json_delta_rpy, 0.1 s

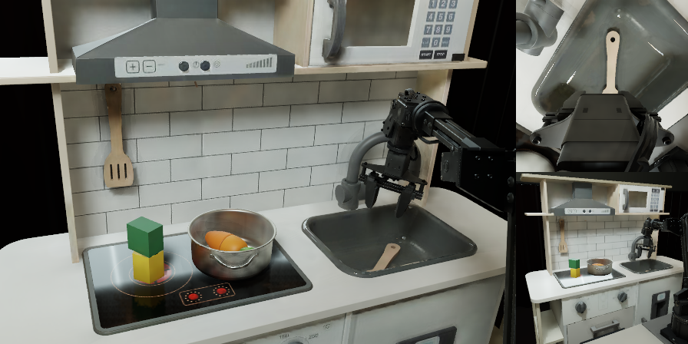R 359 -142 115, 5 5 -100, -82 -57 -7, 35. Camera -171 353 449, 82 -42 -39, -44 -90 4

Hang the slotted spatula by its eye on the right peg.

{"arm": {"position": {"x": 1.0, "y": 10.6, "z": 14.8}, "rotation": {"roll": -1.4, "pitch": -2.8, "yaw": 1.7}, "grip": 0.71}}
